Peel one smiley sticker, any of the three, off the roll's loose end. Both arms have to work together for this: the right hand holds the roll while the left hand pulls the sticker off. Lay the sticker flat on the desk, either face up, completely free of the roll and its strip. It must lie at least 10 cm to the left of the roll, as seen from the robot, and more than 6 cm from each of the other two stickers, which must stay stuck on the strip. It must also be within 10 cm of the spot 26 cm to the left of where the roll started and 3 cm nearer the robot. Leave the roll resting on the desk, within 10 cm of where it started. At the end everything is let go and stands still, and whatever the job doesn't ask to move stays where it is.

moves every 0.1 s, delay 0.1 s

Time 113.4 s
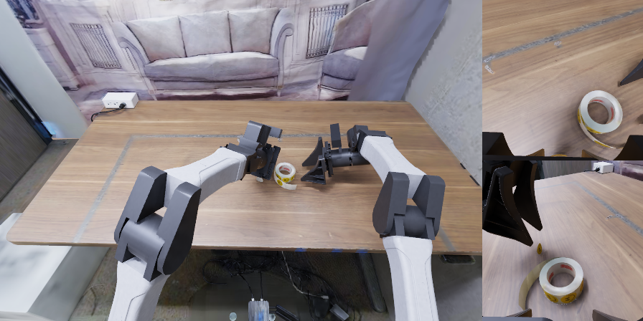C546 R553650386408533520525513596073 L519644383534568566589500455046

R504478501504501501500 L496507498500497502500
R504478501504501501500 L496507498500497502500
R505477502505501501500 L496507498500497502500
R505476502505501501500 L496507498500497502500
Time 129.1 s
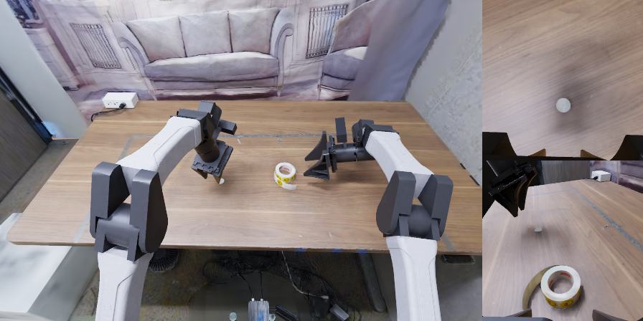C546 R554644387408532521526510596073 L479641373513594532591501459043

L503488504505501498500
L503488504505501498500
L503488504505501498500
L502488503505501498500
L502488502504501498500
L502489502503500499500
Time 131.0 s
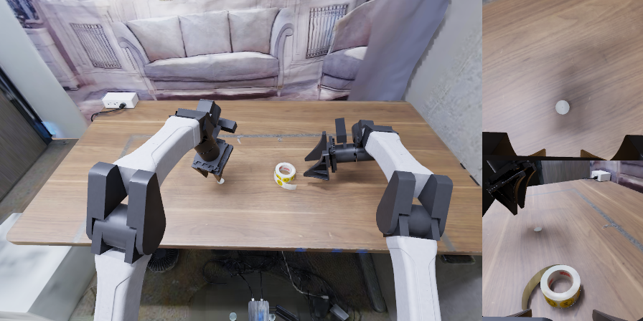C546 R554644387408532522526509596073 L480640373515593534591500458043

done
